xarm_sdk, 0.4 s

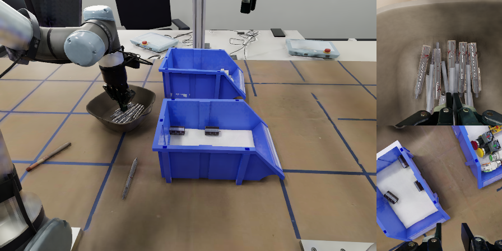R 492 -126 382, 1 0 -100, 86 -50 1, 28. L 536 254 45, 0 0 -100, -46 -89 0, 5. Camera -68 -18 508, 74 5 -67, 5 -100 -2
right.set_servo_cartesian([491.9, -125.9, 381.6, 179.7, -0.3, 59.7])
right.set_gripper_position(267)
left.set_servo_cartesian([535.6, 253.8, 45.0, -180.0, 0.1, -27.6])
left.set_gripper_position(47)

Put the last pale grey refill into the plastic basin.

right.set_servo_cartesian([492.1, -125.9, 381.5, 179.7, -0.3, 59.6])
right.set_gripper_position(270)
left.set_servo_cartesian([536.0, 253.4, 43.2, -179.9, 0.1, -27.2])
left.set_gripper_position(0)
